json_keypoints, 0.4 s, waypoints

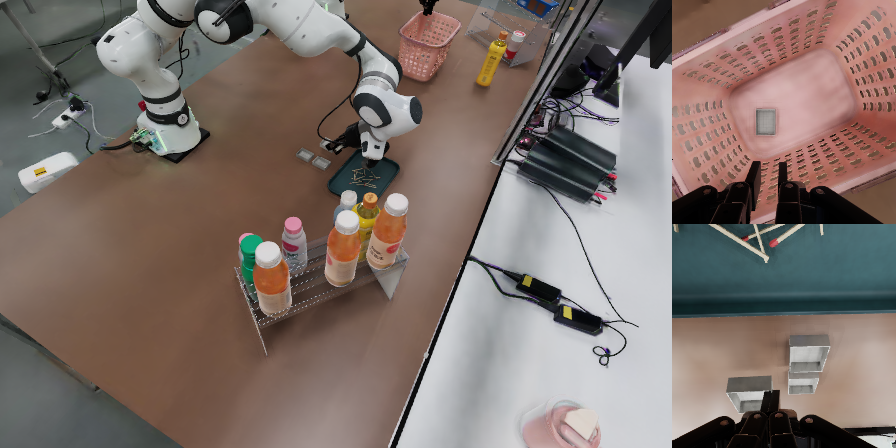R 472 -321 62, -71 4 -71, -6 -100 0, 1. L 485 445 214, 7 1 -100, -44 -90 -4, 18. Camera 888 -1139 884, -24 54 -81, 87 49 6
{"right": {"points": [556.6, -326.5, 146.9, 472.5, -311.0, 62.1, 471.3, -331.6, 62.0]}, "left": {"points": [476.1, 443.4, 333.7, 476.5, 427.8, 213.2, 493.4, 462.0, 214.9]}}

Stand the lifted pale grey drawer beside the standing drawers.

{"right": {"points": [563.4, -322.9, 140.5, 478.9, -308.4, 55.9, 477.9, -329.2, 55.9]}, "left": {"points": [467.8, 446.0, 336.1, 471.7, 431.6, 215.5, 488.7, 465.2, 218.0]}}
